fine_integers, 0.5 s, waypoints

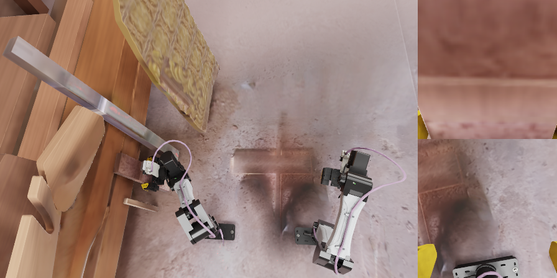R 190 -282 263, 32 -5 -95, -17 -99 -1, 94. L 215 522 182, 0 95 -30, 100 0 0, 94. Camera -120 0 1420, 37 18 -91, 7 -98 -17
18978,-28163,26312,30656,-2677,5096,9381,21509,52194,18153,-14357,-14275,-10461,9369

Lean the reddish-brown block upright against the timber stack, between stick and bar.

18997,-28147,26282,30612,-2596,4989,9440,21374,47646,19635,-14784,-13844,-12206,9438
